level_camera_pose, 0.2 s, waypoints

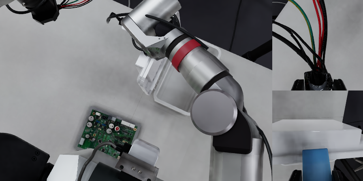R 78 886 278, 20 98 7, 40 -14 90, 38. L -241 854 363, 9 100 3, 30 0 -95, 35. Camera 1166, 0 99 16, 100 0 0
R520721320520598507540486590038 L440713341509600503530500405035

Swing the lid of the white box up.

R517724320511599510541486590022 L440713341509600502530500405000
